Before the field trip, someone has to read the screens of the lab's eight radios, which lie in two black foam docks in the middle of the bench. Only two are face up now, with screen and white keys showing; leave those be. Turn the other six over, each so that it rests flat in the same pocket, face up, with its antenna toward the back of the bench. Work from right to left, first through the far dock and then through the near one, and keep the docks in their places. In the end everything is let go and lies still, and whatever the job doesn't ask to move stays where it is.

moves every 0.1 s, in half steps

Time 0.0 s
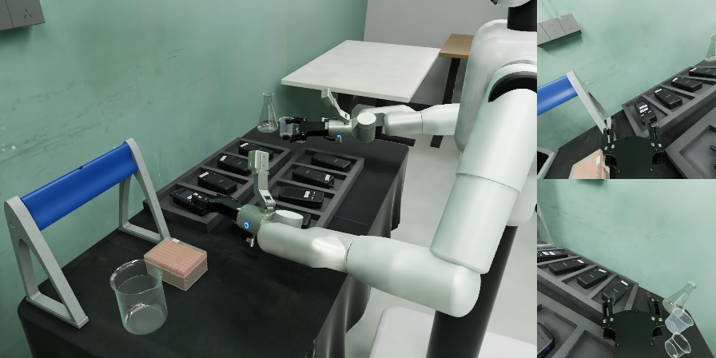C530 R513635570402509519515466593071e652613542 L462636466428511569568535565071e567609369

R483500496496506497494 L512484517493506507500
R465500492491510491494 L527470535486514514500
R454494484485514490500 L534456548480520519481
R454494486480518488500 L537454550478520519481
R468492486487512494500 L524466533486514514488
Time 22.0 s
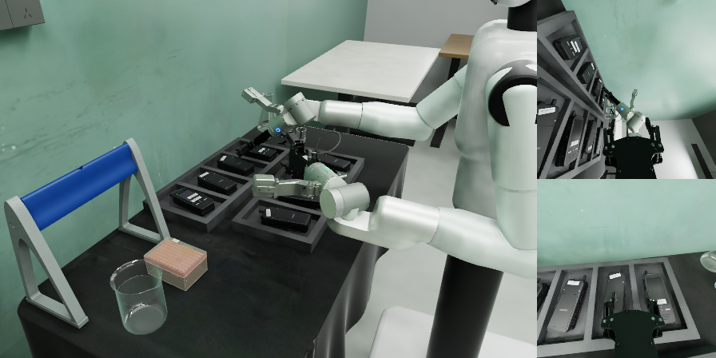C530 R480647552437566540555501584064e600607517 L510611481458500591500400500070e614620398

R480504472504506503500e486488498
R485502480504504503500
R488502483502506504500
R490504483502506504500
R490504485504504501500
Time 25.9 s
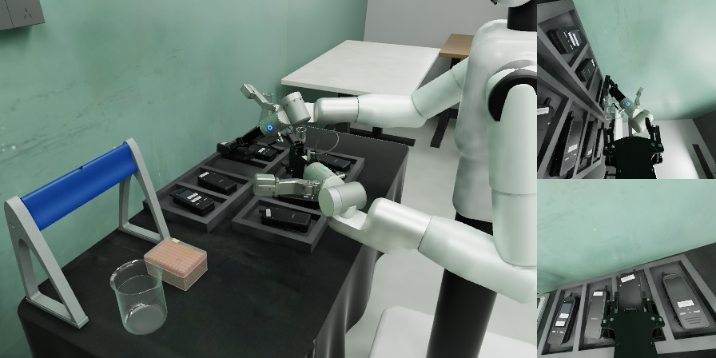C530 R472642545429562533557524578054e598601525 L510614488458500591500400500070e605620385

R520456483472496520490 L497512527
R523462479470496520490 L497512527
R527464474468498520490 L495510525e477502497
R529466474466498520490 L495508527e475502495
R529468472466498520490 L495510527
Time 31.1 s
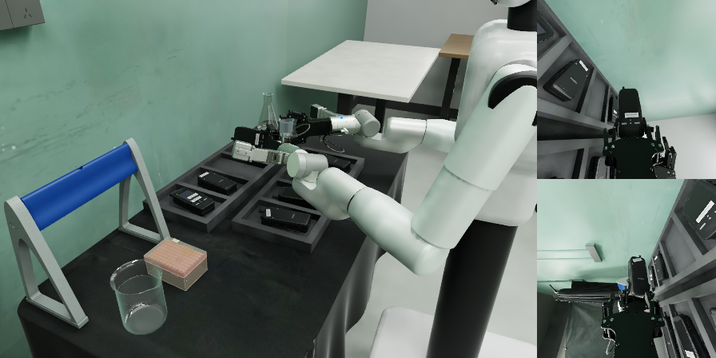C530 R509617529402499480499600500070e650623523 L495626525458518589516405527053e568618401

R532498516502498498500 L479520525469504522490
R535496518 L481520525468506520490
R533496520 L481520527468506520490
R533496518 L481518525467504522490
R533496518500498498500 L483520524467504522490
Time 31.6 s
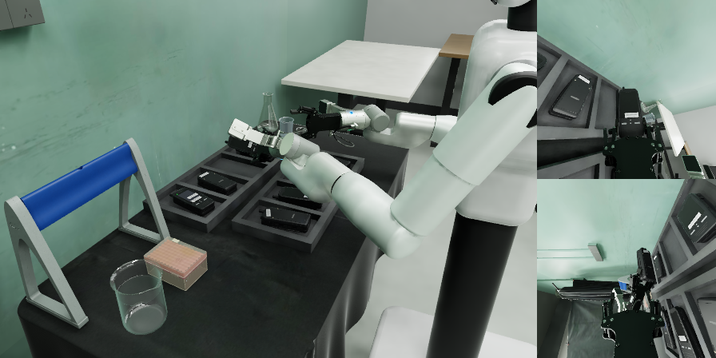C530 R517615532402499479499600500070e657622525 L490632531456536583534421552053e559613407

R533496518 L483520524468504520490
R533496520500498498500 L481524523468504520490
R533496518 L483524522468506520490
R531496520502498498500 L483526522468506520490
R531496518 L482526520469504522490
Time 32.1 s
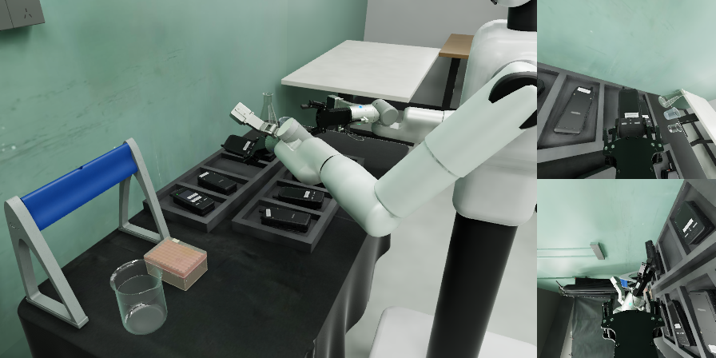C530 R524612536403499477500600500070e663620527 L486639536452549572549446569053e552607416

R531494520 L484528518467504522490
R533494518500498498500 L486530516466504520490e473464540
R533494518 L488530514469504522490e477464539
R531496520 L487530510467504522490
R529496518502498498500 L491532505467504522490
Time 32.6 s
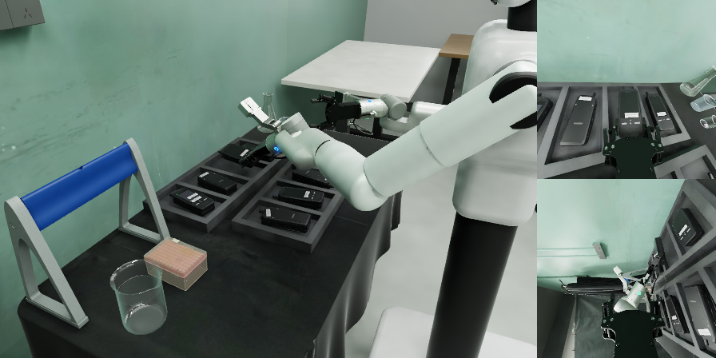C530 R532610540403500475500600499070e669617529 L483647539444559558559478578053e548600426

R526496517 L492528503469504522490
R522496515 L496526501472502518490
R520498512 L498522498478502515490
R517498510500498500500 L496518499489502509490
R515500510 L496518497
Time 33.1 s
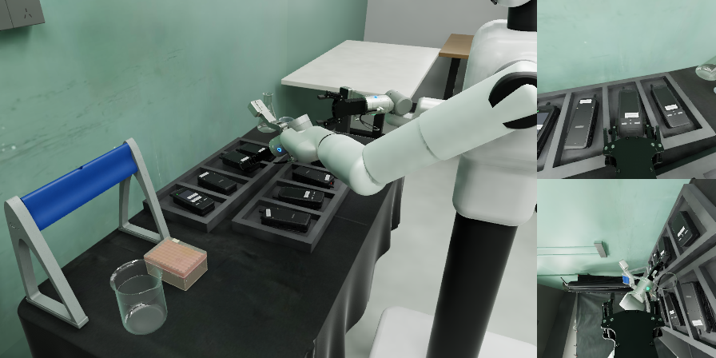C530 R537608542404499473499600500070e673615530 L483652540438561549562500579053e549597433

R514500512 L496516497e493490505
R514500512 L498514498e493488505
R513498510 L491512495
R515498508 L491514495
R509500505 L496510497498498500514
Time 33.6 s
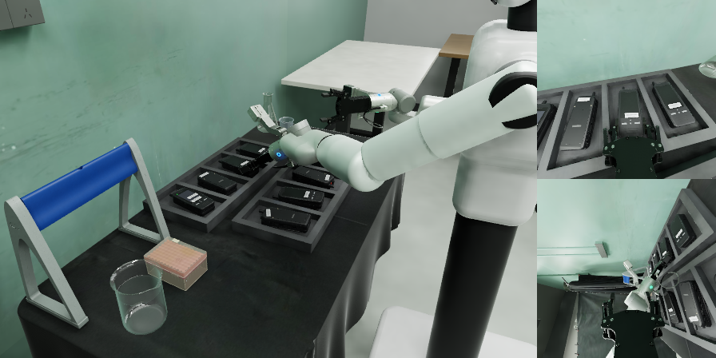C530 R540607544404499473500600500070e675614531 L483656540438561549562500579054e548596434

R504502503 L498504498498498500513
L498502496500500500510
L495504495
L495504495
L498502496
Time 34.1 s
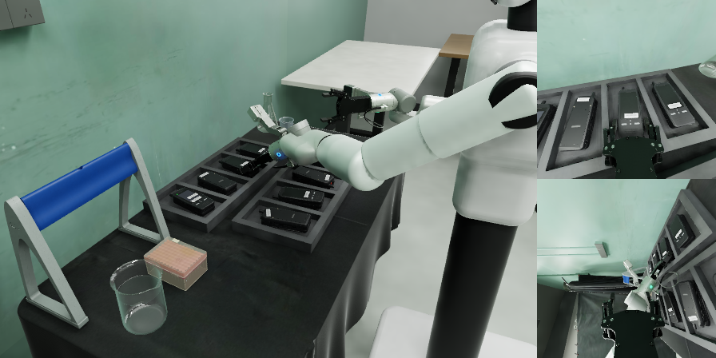C530 R540607545404500474500600500070e676613531 L483656540438561549562500579065e548596434

L498502496
L498502496
hold
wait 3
R492508485 L500476502
R484516470 L500452502
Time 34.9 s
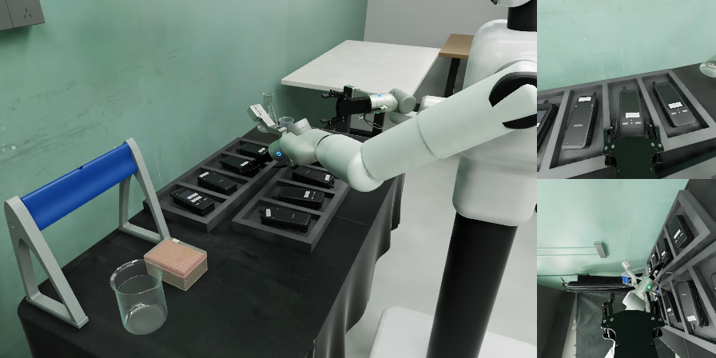C530 R539609543403500474500600500070e675614530 L483654539438562548562500579065e547595433

R478518456 L489444491
R478514456 L477450477
R478514456 L465472460498498498500
R478514456 L458486455
R478514456 L457498451498500498500
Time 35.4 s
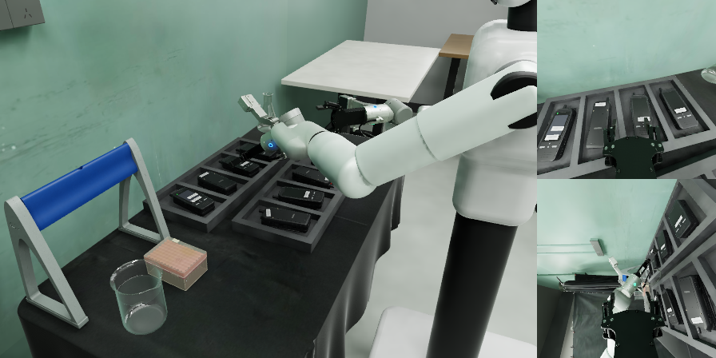C530 R534614533403501474501600500070e673617526 L476646532439563548562500579065e542594425

R478514456 L457502451498500496500
R478514458 L462504458498500496500
R479514460 L467502464498498496500
R482512466 L476504471496498497500
R484510470 L479502475496500497500
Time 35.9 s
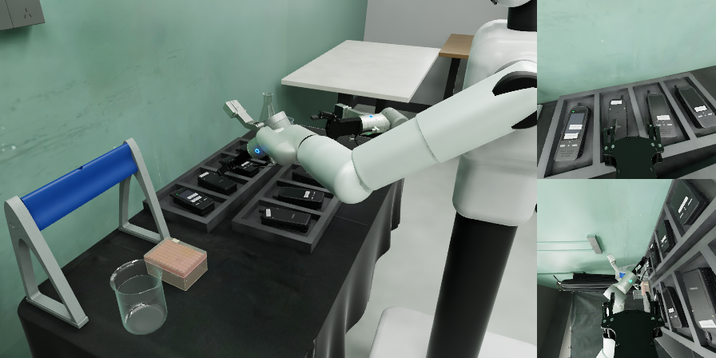C530 R530617524404500474500600500070e670620521 L469648523441566546562500579065e539593419

R487508475 L481502480497500494500e485484492
R487506479 L479502479497500494500
R490506483 L482500484496500499500
R492504485 L486504486496500497500
R495502491 L493504491
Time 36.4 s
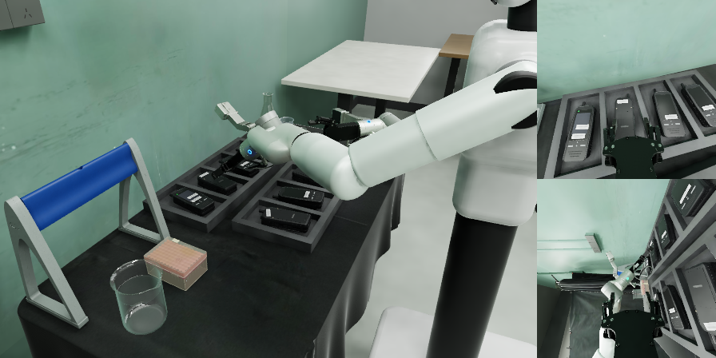C530 R528619520404500473500600500070e668621519 L466648519444570545562500579065e536590418

R493502491 L493502491
R493504489 L493502489
R492504485 L490504487
R492504485 L490504487498500498500
R493502491 L493502493
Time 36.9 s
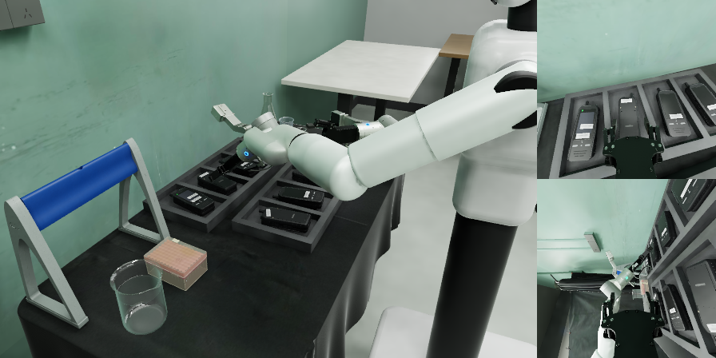C530 R527620518404500473500600500070e667622518 L464649517444570544562500579065e536590417

R496500497 L496500497
hold
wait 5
L495508505
L491518507
L487522508
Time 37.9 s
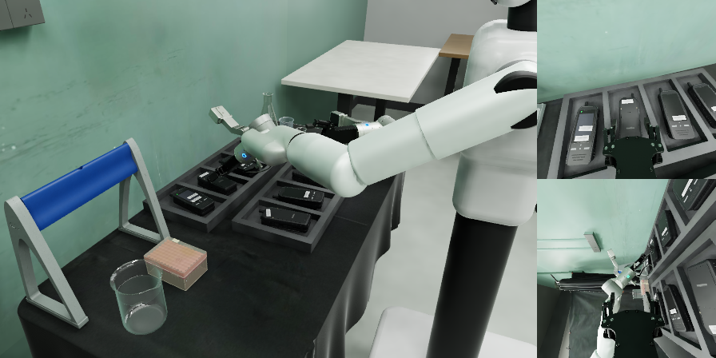C530 R526620518404500474500600500070e667622518 L463651517445571544562500579065e536589419

L487524508
L487522508
L487522506
L489516506
L492512503
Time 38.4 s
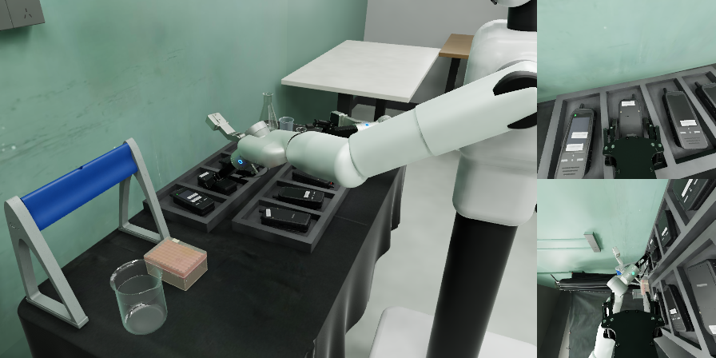C530 R526620518404500474500600500070e667622518 L460656519445571544562500579065e537588425

L496504502500498502476
L498500500500498502476
L500500500500500500484
L500500498500500500488
R494500497 L500480500500500500488
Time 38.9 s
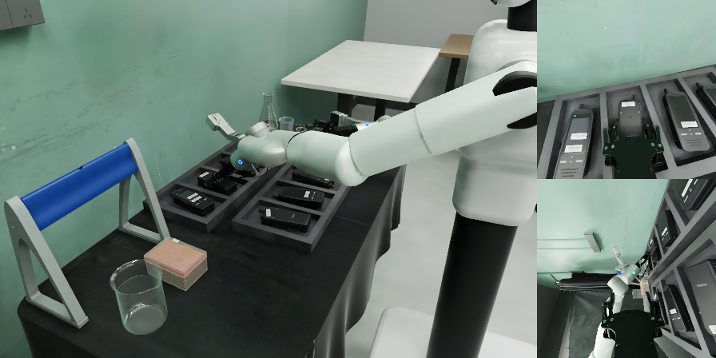C530 R526620518404500474500600500070e667622518 L460656519444571543561500579054e537588425

R487500496 L500458500500500500488
R483500494 L498444502513498494490
R481500496 L499442504525498487490
R481500494 L504448498530496484490
R483500494 L512450496532494482490
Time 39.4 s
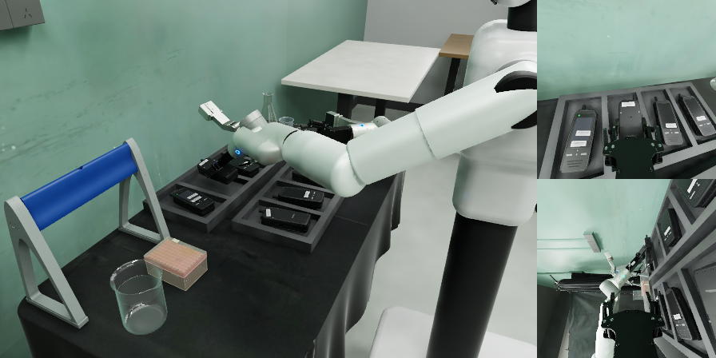C530 R522620516404500474500600500070e663623518 L461645519450568553559481579054e535589416

R483502494 L520454495534494482490
R481502496 L519456493534496482490
R481500496 L525460493534496482490
R483500494 L527460490534494482490
R483500494 L531464492534496482490
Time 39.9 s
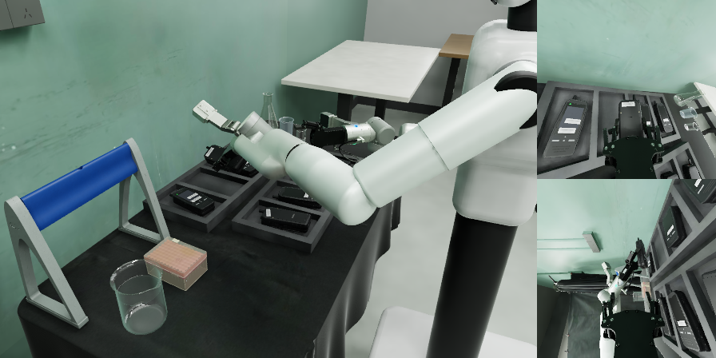C530 R518620515404500474500600500070e659624518 L468635518459558570549449571054e537595404

R483500494 L531466490532496482490
R481500496 L533466490532494482490
R481502496 L535466489534494482490
R481502496 L537472489534496482490
R483500494 L535474487532496482490
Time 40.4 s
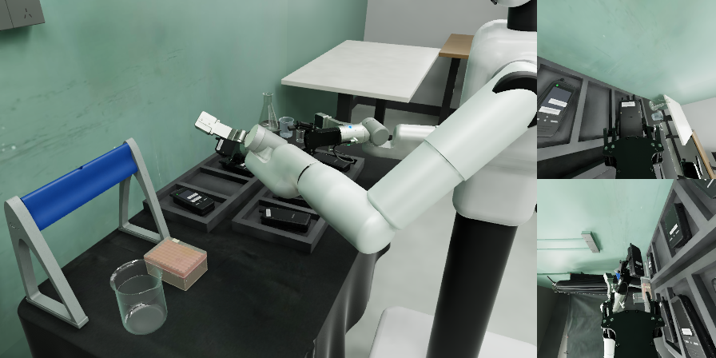C530 R513620514404500474500600500070e654624517 L477628516464542583536424554054e544602394

R483500494 L531478490532496480490
R483500494 L525480491534494480490
R481500494 L519486491534494482490
R481500494 L519488493532496482490
R483502496 L515490494532496480490
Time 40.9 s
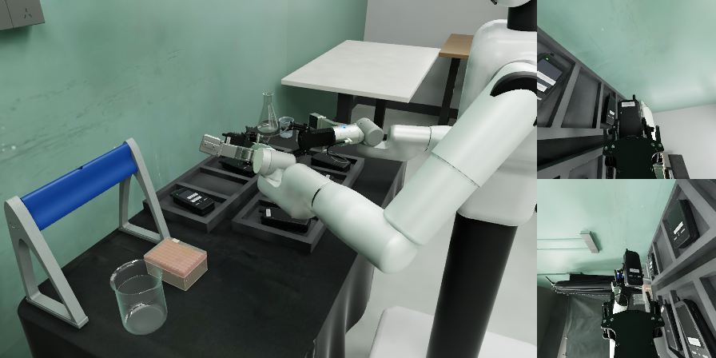C530 R509620513404500474500600500070e650625517 L483623515467523592519407530054e551608389

R485502496 L514488496534494480490
R492500497 L505496495519496490490
R492500497 L505498495519496490490
R490502497 L508488497528496484490
R485500496 L512494496528496482490
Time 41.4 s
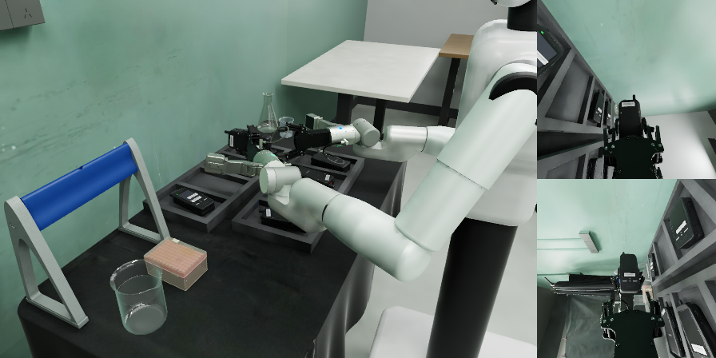C530 R507620512404500474500600500070e648625517 L485621514466507594507401510054e557612389

R485500496 L511496494522496485490
R492500497 L506496497513496492490
hold
L498496498
L498496498
L498496498
L498496500
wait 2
R484500498
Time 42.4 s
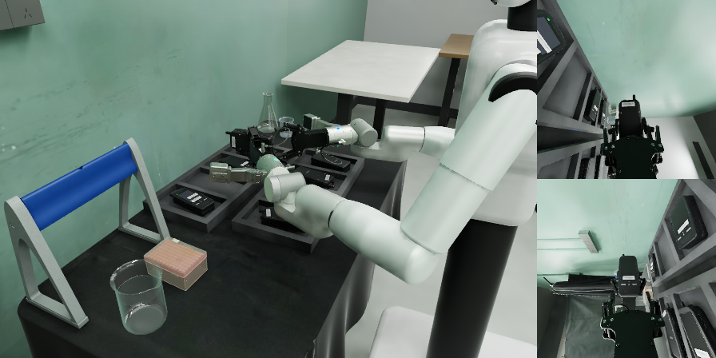C530 R504620512404500474500600500070e645625516 L486621513464500593500400500054e560614390

R469500496
R463498495
R463496495
R467496496
R473496495
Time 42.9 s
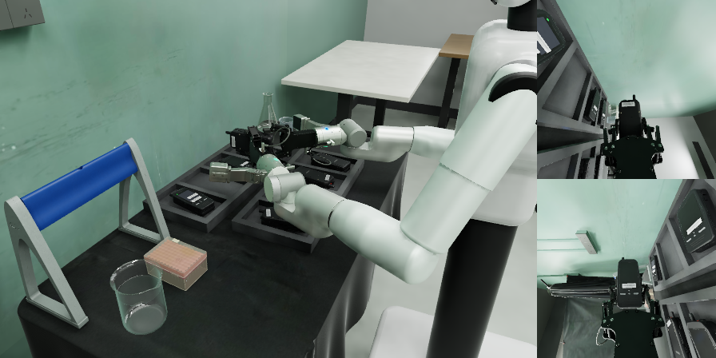C530 R496620510404500474500600500070e638624516 L486621513464500593500400500054e560614390

R488498498500500500471
R496498499500500500471e498496516
R500500500500500500480e502496516
R502502502502498500488
R502502502500498500488 L502500500500502500517
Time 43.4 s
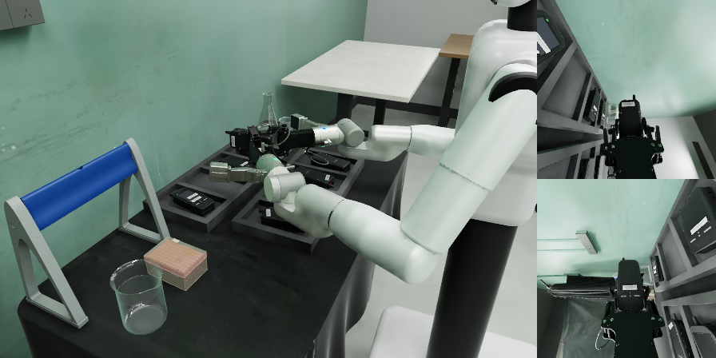C530 R495620510404500473500600500053e637624518 L486621514464500593501400500055e560614389

R502502502500500500488 L502502500500502500517
R500502500 L509502477500500498514
L516506454
L516508452495500505500
L513508462491502511500
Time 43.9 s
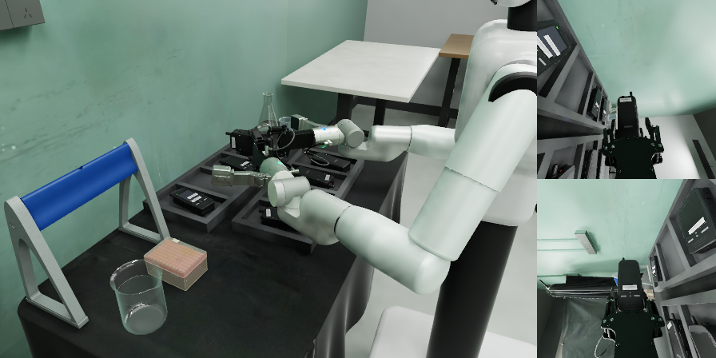C530 R495620510404500473500600500053e636624518 L489620507465500594503400501070e562613383

R488506502512500496490 L510504468487504524500
R476514505521500491490 L508504469482504531500
R469518508528500486490 L508502469480504533500
R467516506534500485490 L508498471480506535500
R467516506536500485490 L504496471480508535482
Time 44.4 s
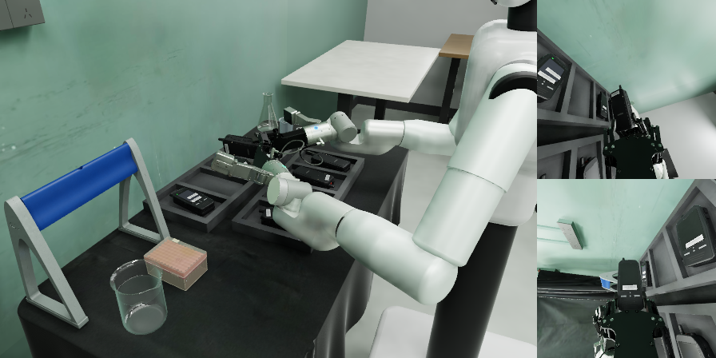C530 R489625511405516475511597522053e631621522 L490619499468505595531406515067e560609374

R467516506534500485490 L500492472482508533482
R467516508534500485490 L498490472482506533488
R467516506534500485490e459476523 L501490474482508535500
R468514504534500485490 L501488474482508535500
R469518506536500485490 L496490472482508535500
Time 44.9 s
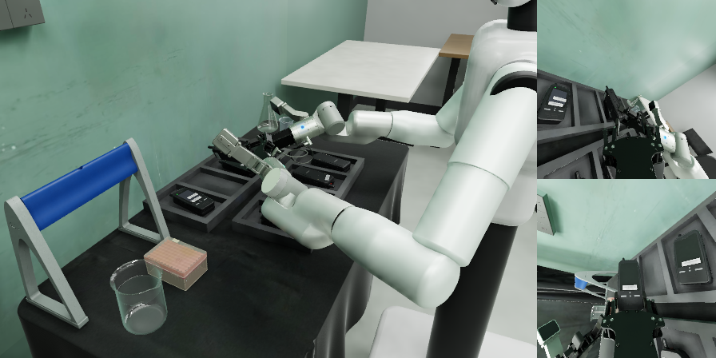C530 R482631513408536483524583551053e621616526 L490616493472510595559424526053e557602366

R469518506536500485490 L497488474484508534500
R470518502534498485490 L495488474484508534500
R470518502534498485490 L497488474482510535500
R470520504534500485490 L495488474482510535500
R472522502534500485490 L495486474484510534500
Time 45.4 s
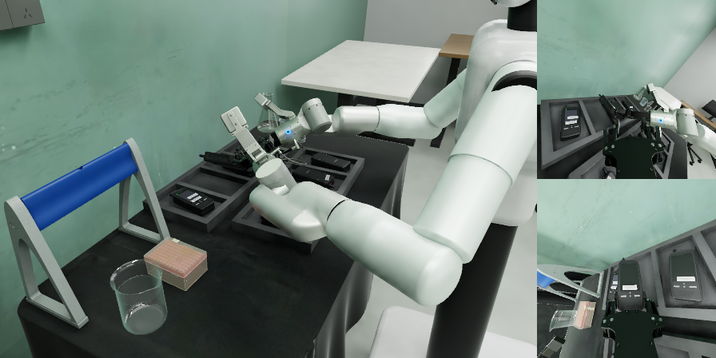C530 R476637514414551496533562571053e611611527 L489612487475515596580447529053e554595360

R472522502536500485490 L495486474486510534500
R476524501536500485490 L495486474484510534500
R476524501534500485490e451462492 L493486475484510534500
R480528501534500483490e452460488 L493484475486512534500
R483528506536500483490 L492486473486512534500
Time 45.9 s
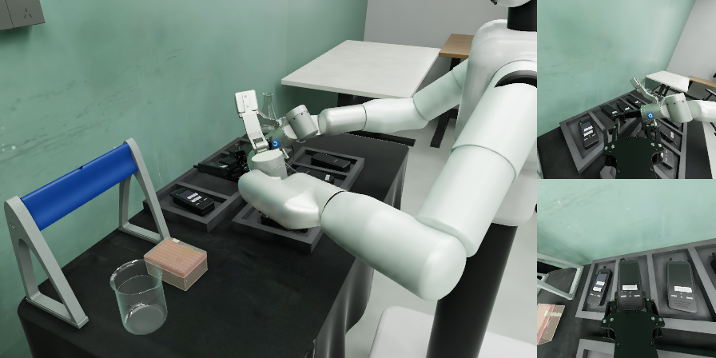C530 R470645515423562515540529587053e599602523 L488607481480520596595482524053e551587355

R488526502536498485490 L490488473486512534500
R492526501536500485490 L491488475486512534500
R496522501531500488490 L489486475486512534500
R496516499525500489490 L488486473486512534500
R498514500513500494490 L488486471488512534500
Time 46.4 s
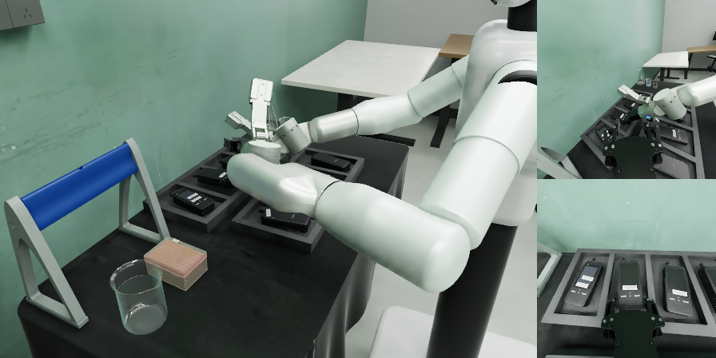C530 R469652515430564531541501591053e591597516 L487603475485525596598515512053e550581352

R498510500 L488488473488512534500
R498506502e493488505 L490496481492506519500
R500508502e493488505 L492494485494506515500
R497502508 L494496483492508519500
R499506508 L490492481493508521500
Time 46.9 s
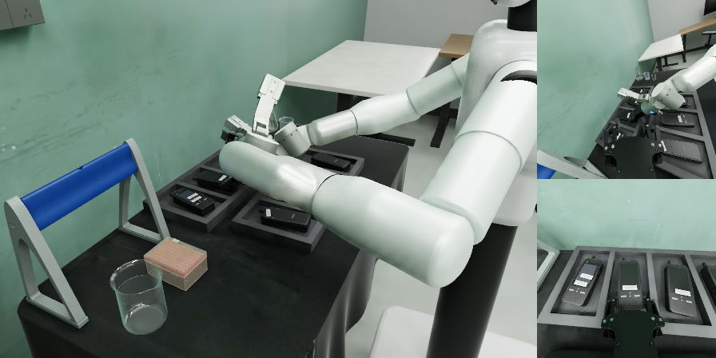C530 R469654515430564531541500591053e590596516 L486600472488528595594535502053e549577350

R499504504 L492498487494504513500
R498502500 L493498489495502509500
R498504500 L494498487495504511500
R498506500 L494496485496506513500
R500506500 L492498485495504511500
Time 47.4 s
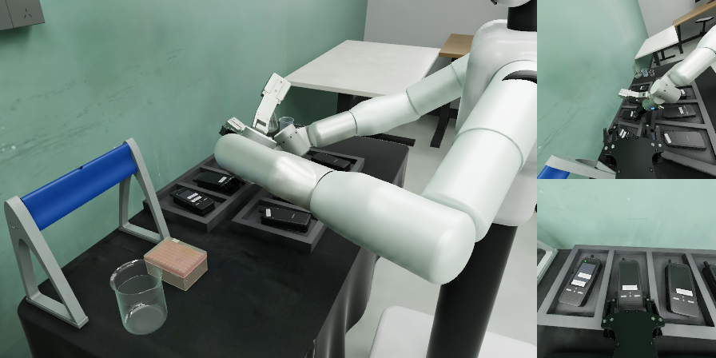C530 R469656515430564531541500591053e590595515 L485598469489531595589545496053e549575350

R500502502502500500514e495490505 L493500491
R500502502502500500512e493488505 L495502495
R499498506504500499509 L496504497
R499500508 L496504497
R501500506 L496504497
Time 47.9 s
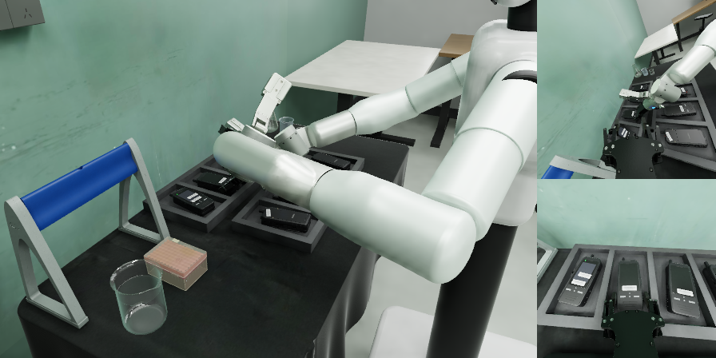C530 R469656515430564531541500591064e589594516 L485598469489531594588546495053e549575350

L498504496
L498504496
hold
hold
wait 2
R500474500 L505500509
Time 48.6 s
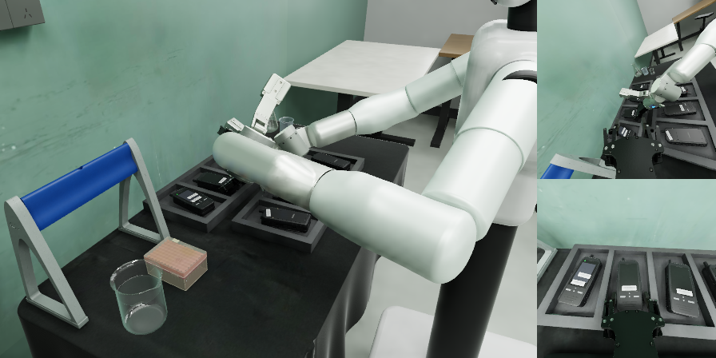C530 R469656515430564532541499591064e589594516 L485598468489531594589546495053e549575350

R500448500 L508500517498502502500
R515438508 L513498525499504508500
R537448517 L513496525498506514500
R556470525498502500500 L515496526496510519500
R564486524 L515494526497512521500
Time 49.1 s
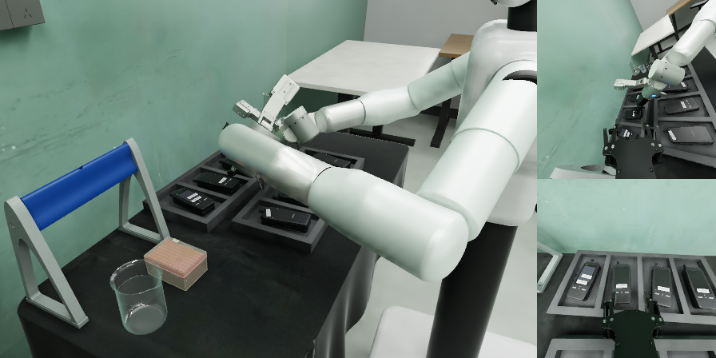C530 R475644518430564532541499591064e595596527 L487599472489534594584554491053e548576351

R570496525 L515494526497514523500
R570500527498502500500 L515494526495514525500
R570502527498504498500 L513494525495514525500
R570504527 L514494526495514525500
R570504527498504498500 L514496526495514525500
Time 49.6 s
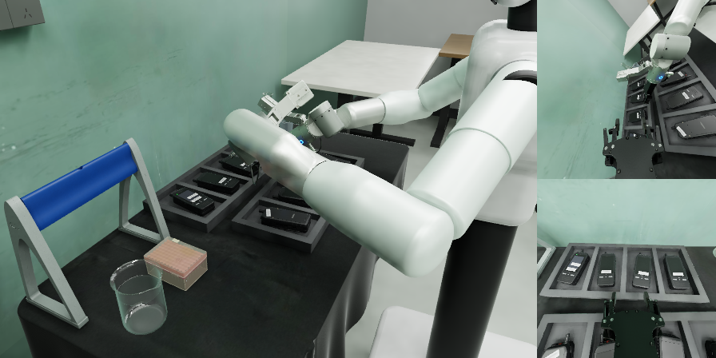C530 R494643525432565533543500590064e609602539 L490599478492537593566571477053e545577355

R572504529498506498500 L515494524495514525500
R570504525498506498500 L515494524495516525500
R570504527 L515494526497516525500
R570504527500506498500 L514496526497516523500
R572504529500508498500 L511496525497514523500
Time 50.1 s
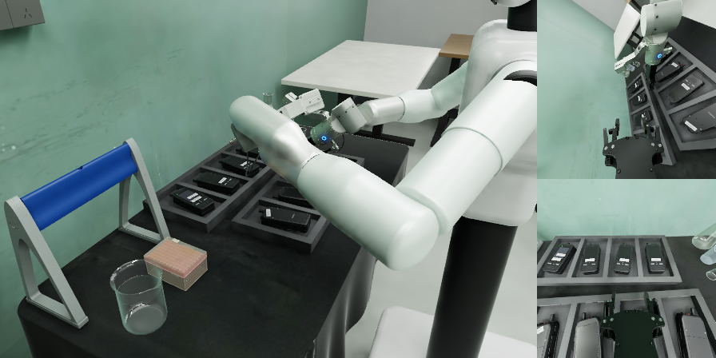C530 R511643531434566536548500588064e623604547 L493599484496540591545582466053e542578359

R570504525498506498500 L511494525495514525500
R572504527498506498500 L513494525497516525500
R572502529498506498500 L515494526497516525500
R572504527498506498500 L511496525497516523500
R570504529500506498500 L513494525497516523500
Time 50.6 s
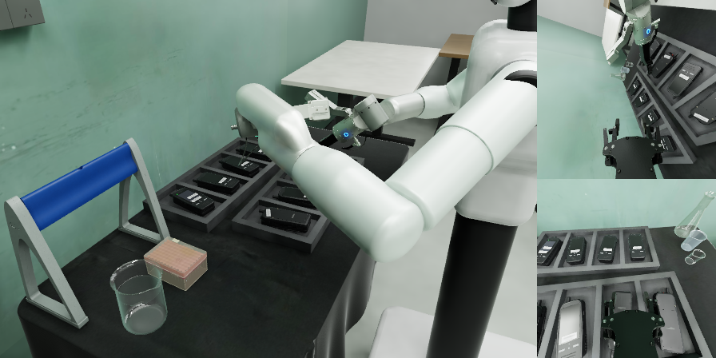C530 R528644537437568538552501585064e638603553 L496599489499544590521588457053e539579363

R570504527500506498500 L511494525497516525500
R568504528500506498500e562492512 L513494525499518524500
R566504526499506496500e560490510 L513494525499518522500
R557506521498506496500 L511496525497516523500
R547506518498506498500 L511494525499516522500
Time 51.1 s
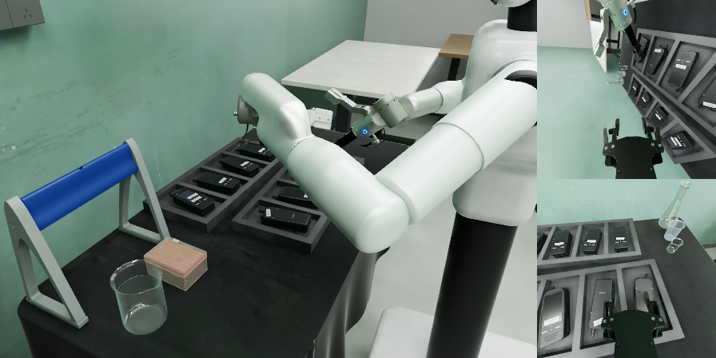C530 R543645543440569541557500582064e651600556 L499599494502547588495588453053e536579368

R538506515 L513494525499518522500
R532506512500504498500 L513496525499518522500
R526504511 L513494525499518524500e491508525
R521504507500504498500 L511496523499518522500
R519504506 L511492521501516520500
